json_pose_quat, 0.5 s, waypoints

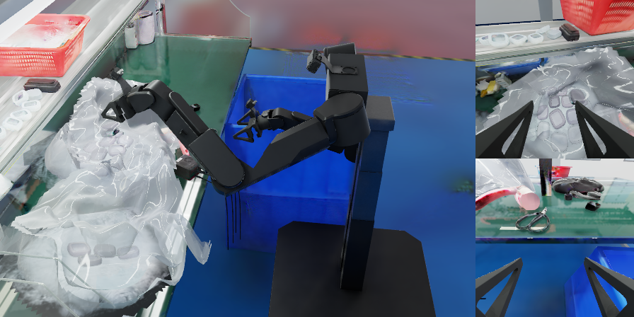R 368 -227 4, 92 0 -39, 1 -100 1, 99. L 683 210 309, 86 -18 -47, -21 -98 -1, 67. Camera 103 1563 1107, 12 -82 -56, -99 -15 0
{"right": {"position": [0.368, -0.227, 0.004], "rotation": [0.004, 0.832, 0.006, 0.554], "gripper": 0.099}, "left": {"position": [0.683, 0.210, 0.309], "rotation": [0.048, 0.853, -0.094, 0.511], "gripper": 0.067}}

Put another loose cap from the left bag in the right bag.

{"right": {"gripper": 0.100}, "left": {"position": [0.596, 0.385, 0.288], "rotation": [-0.071, 0.911, 0.052, 0.402], "gripper": 0.068}}
